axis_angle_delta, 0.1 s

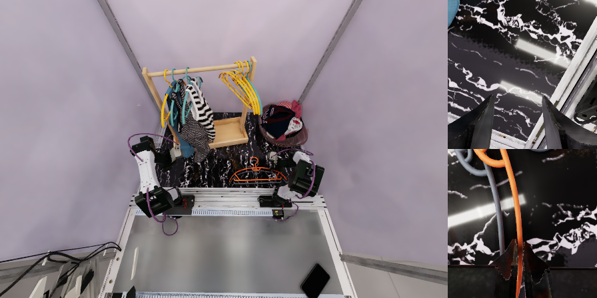R 217 -309 38, 19 64 -74, 96 -29 0, 5. L 173 333 179, 24 -43 -87, -92 -38 -7, 45. Camera -180 12 952, 52 1 -86, 1 -100 -1

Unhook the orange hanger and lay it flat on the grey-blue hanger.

right gripper: 1.7
left position: 0.0 0.0 0.0; gripper: 4.4
